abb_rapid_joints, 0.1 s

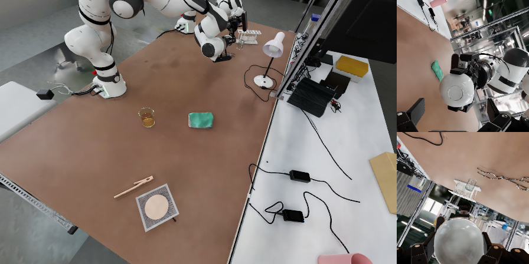R joints -4 36 43 -104 86 140 21, 544 17 251, 0 97 -25, -90 -10 -42, 68. L joints -12 20 -15 -121 -111 120 77, 534 64 261, 15 -98 -11, -33 -15 93, 89. Camera 825 -1092 760, -20 55 -81, 90 43 7
T_ROB_R: MoveAbsJ [-4.1,35.8,42.7,-104.2,86.2,139.6,21.1], vmax, fine, tool0;
T_ROB_R: g_MoveTo 67.6;
T_ROB_L: MoveAbsJ [-12.0,20.5,-14.8,-121.0,-111.4,119.8,76.7], vmax, fine, tool0;
T_ROB_L: g_MoveTo 89.0;

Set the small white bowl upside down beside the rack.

T_ROB_R: g_MoveTo 26.8;
T_ROB_L: MoveAbsJ [-14.2,23.7,-15.8,-116.6,-113.1,122.9,76.9], vmax, fine, tool0;
